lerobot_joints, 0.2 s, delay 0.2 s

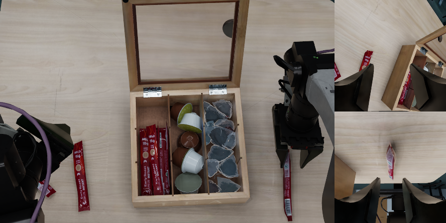R joints 5 120 88 -73 -1 5, 292 -200 53, -26 -1 -96, -1 -100 1, 36. L joints 16 52 39 -23 10 -35, 289 261 181, 81 6 -58, 44 -72 54, 60. Camera 48 45 1058, 32 1 -95, 3 -100 0
{"right_j1.pos": 4.5, "right_j2.pos": 120.1, "right_j3.pos": 87.8, "right_j4.pos": -72.8, "right_j5.pos": -0.8, "right_j6.pos": 5.3, "right_grip.pos": 41, "left_j1.pos": 15.8, "left_j2.pos": 52.0, "left_j3.pos": 39.2, "left_j4.pos": -22.9, "left_j5.pos": 9.7, "left_j6.pos": -35.1, "left_grip.pos": 69}

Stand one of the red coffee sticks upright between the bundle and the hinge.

{"right_j1.pos": 4.3, "right_j2.pos": 120.0, "right_j3.pos": 87.7, "right_j4.pos": -73.4, "right_j5.pos": -1.2, "right_j6.pos": 4.9, "right_grip.pos": 41, "left_j1.pos": 15.8, "left_j2.pos": 52.0, "left_j3.pos": 39.2, "left_j4.pos": -22.9, "left_j5.pos": 9.7, "left_j6.pos": -35.1, "left_grip.pos": 69}
